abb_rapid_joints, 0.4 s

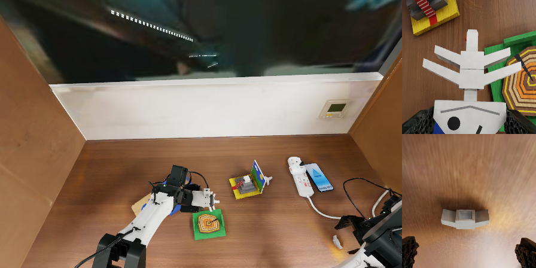R joints -57 112 74 -71 -10 27, 173 -462 51, -3 35 -94, -100 -9 0, 78. L joints -16 85 54 -34 27 79, 302 91 121, 25 -54 -80, -94 7 -34, 51. Camera -49 68 882, 69 2 -72, 0 -100 -3
T_ROB_R: MoveAbsJ [-57.4,111.7,74.1,-70.5,-9.8,26.7], vmax, fine, tool0;
T_ROB_R: g_MoveTo 77.9;
T_ROB_L: MoveAbsJ [-15.5,85.0,53.7,-33.7,27.3,79.2], vmax, fine, tool0;
T_ROB_L: g_MoveTo 51.3;

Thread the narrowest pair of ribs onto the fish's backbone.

T_ROB_R: MoveAbsJ [-57.2,112.5,71.6,-67.0,-11.5,27.3], vmax, fine, tool0;
T_ROB_R: g_MoveTo 78.2;
T_ROB_L: g_MoveTo 40.6;
